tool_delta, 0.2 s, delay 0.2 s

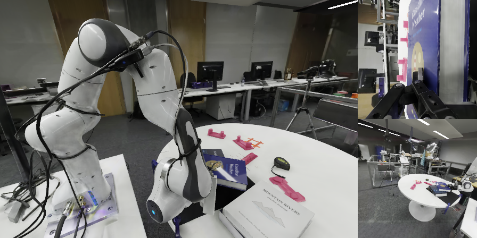R 128 490 552, 62 28 73, -10 95 -29, 48. Camera 563, -1 36 93, 100 3 0

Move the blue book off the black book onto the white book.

R502458493506498503456
